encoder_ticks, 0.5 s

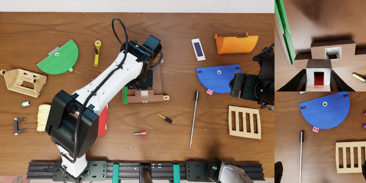R joints -10 69 78 -74 -1 -1, 258 -297 264, 43 -7 -90, -16 -99 0, 91. L joints -36 114 94 -70 2 -32, 316 32 107, 1 -2 -100, -3 -100 2, 26. Camera 63 34 786, 32 0 -95, 1 -100 0
1933,2833,2939,1209,2040,2033,91,1642,3341,3117,1256,2066,1680,26

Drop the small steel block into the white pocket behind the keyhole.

1933,2833,2939,1209,2040,2033,91,1600,3380,3120,1268,2063,1583,14
